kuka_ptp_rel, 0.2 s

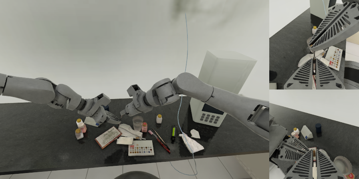R joints -14 -42 -62 -122 111 -48 -49, 366 100 209, 44 53 -72, 66 -74 -14, 9. L joints -56 70 155 -119 -71 13 -16, 351 129 157, 32 -59 -74, -88 -47 0, 7. Base. Camera -116 26 650, 86 1 -50, 2 -100 1

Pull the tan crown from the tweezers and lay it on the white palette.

R: PTP_REL {A1 0.02, A2 0.00, A3 0.00, A4 0.03, A5 0.01, A6 0.00, A7 0.11}
R: GRIP(0.0)
L: GRIP(1.0)
